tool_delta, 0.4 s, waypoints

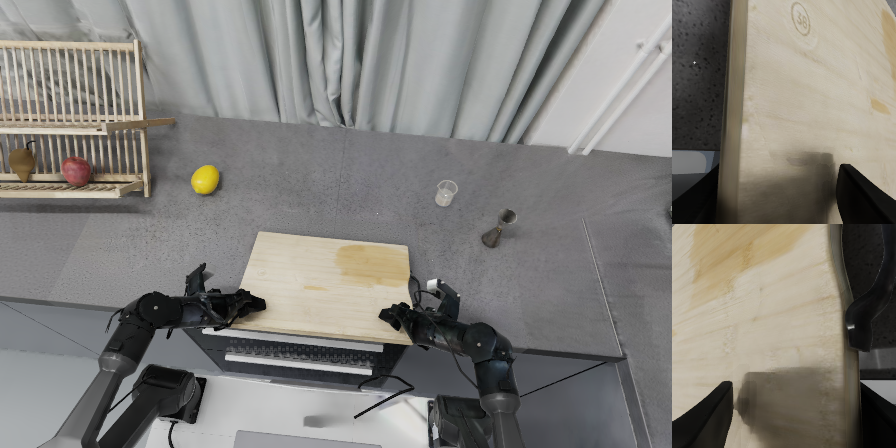R 143 809 272, -55 73 42, 71 67 -23, 63. L -158 809 295, 65 70 28, 70 -70 11, 57. Camera 883, 2 85 53, 100 -2 0

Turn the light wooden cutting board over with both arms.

R553450451509526528478 L559551450490533470477
